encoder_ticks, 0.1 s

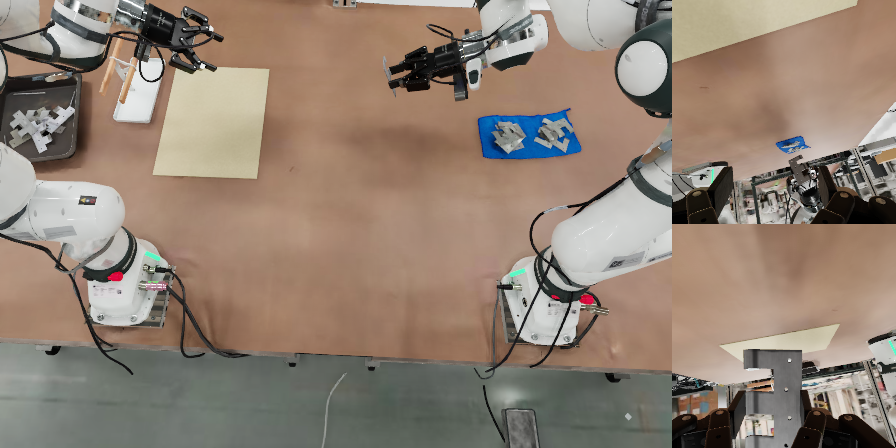R joints 14 14 9 -127 87 125 53, 480 -129 209, -3 90 -44, -98 5 17, 51. L joints 1 -5 -5 -138 -66 117 -37, 470 309 272, 3 -82 -58, 96 -13 24, 76. Camera -285 1 1067, 37 0 -93, 4 -100 2
2203,2212,2146,598,3036,3473,2656,51,2061,1991,1988,478,1299,3385,1628,76

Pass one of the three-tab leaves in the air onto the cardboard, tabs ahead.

2215,2293,2170,670,3125,3466,2654,32,2066,2042,1997,507,1257,3338,1607,76
